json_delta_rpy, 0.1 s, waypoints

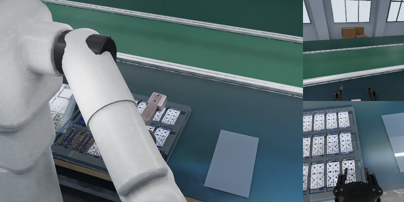R 217 -286 57, 60 -8 -79, -13 -99 -1, 49. L 565 237 174, 95 -13 -30, -13 -99 1, 71. Camera -499 -550 830, 74 28 -60, 36 -93 0

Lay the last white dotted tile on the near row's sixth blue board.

{"right": {"position": {"x": -2.2, "y": -22.2, "z": 10.0}, "rotation": {"roll": -0.2, "pitch": 2.5, "yaw": 10.5}, "grip": 0.69}}
